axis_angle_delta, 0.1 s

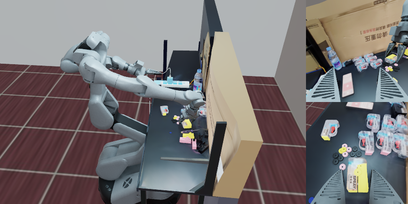R 577 -1 24, -14 44 -88, 96 29 -1, 81. L 365 250 198, 93 -2 -37, -12 -96 -26, 119. Camera 511 -1551 1239, -9 82 -56, 99 10 0

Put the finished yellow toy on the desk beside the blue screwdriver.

right position: 0.0 0.0 0.0; gripper: 8.3
left gripper: 11.9
